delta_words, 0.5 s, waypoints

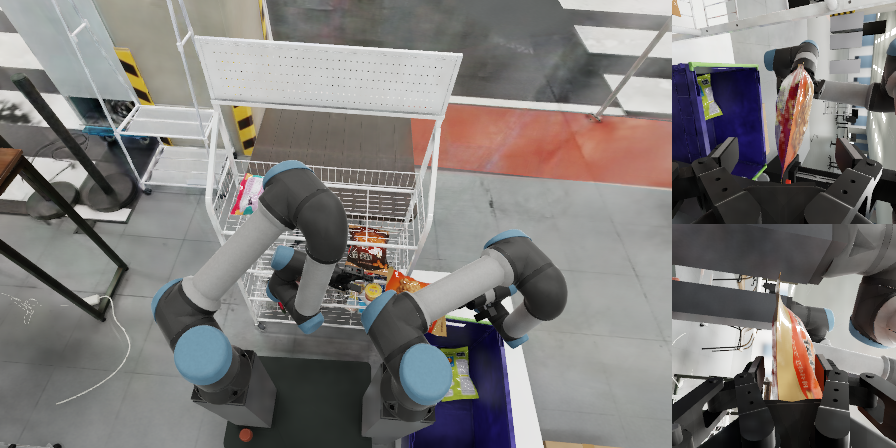R 382 1124 444, -93 -10 -36, 16 -98 -12, 46. L 123 1042 490, 92 36 -13, 35 -93 -9, 85. Camera 1943, 2 82 57, 100 -3 0

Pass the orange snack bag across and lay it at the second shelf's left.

R left 3 down 1 away 1 tipaway 0 close 1 L right 62 down 21 near 21 tipaway 2 ccw 3 tipleft 1 open 1
